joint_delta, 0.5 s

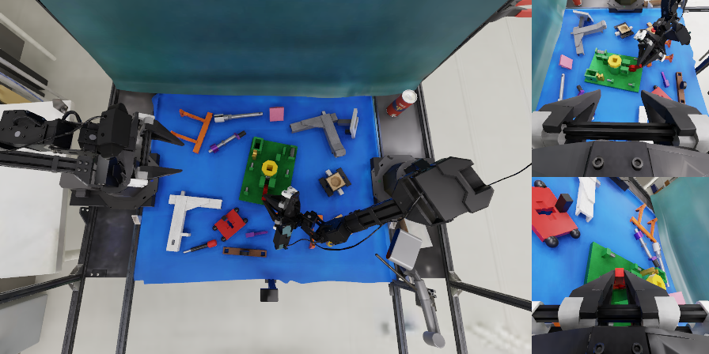R joints 29 27 31 76 -58 -80, -65 0 74, 51 79 -35, 70 -13 70, 12. L joints 0 -52 47 0 40 0, 3 208 301, 2 -82 -58, -100 -2 -1, 58. Camera -147 15 801, 21 -2 -98, 2 -100 2

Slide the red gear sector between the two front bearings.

R481497511481504513488 L500500500500500500499
